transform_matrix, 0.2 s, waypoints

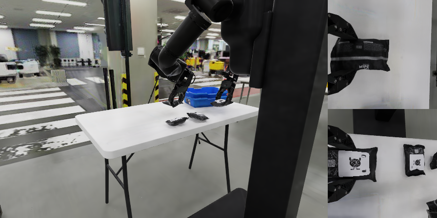R 318 -266 70, 1 39 -92, 100 -4 -1, 65. L 492 1 72, 43 1 -90, 2 -100 0, 66. Camera -535 808 403, 79 -55 -27, -57 -82 0
right matrix: 0.045 0.999 0.006 0.318 0.918 -0.043 0.395 -0.266 0.395 -0.012 -0.919 0.070; gripper: 0.065
left matrix: 0.901 0.017 0.433 0.492 0.014 -1.000 0.010 0.001 0.433 -0.002 -0.902 0.072; gripper: 0.066

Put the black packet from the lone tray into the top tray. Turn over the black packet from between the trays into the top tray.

right matrix: 0.196 0.977 0.083 0.349 0.898 -0.213 0.386 -0.285 0.395 -0.001 -0.919 0.116; gripper: 0.024
left matrix: 0.895 0.008 0.446 0.485 0.029 -0.999 -0.040 0.018 0.445 0.048 -0.894 0.111; gripper: 0.025
